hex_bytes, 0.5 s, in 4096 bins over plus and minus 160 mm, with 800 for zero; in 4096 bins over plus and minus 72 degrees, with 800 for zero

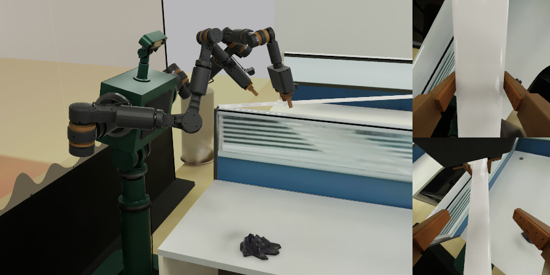R 172 458 1783, 65 72 22, 21 11 -97, 72. L 317 525 1826, 29 96 -1, 21 -8 -97, 46. Base. Camera 939, 0 34 94, 100 0 0

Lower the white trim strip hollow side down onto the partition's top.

59977FA417AE83274A00077B7998C288E800802FE1800800800
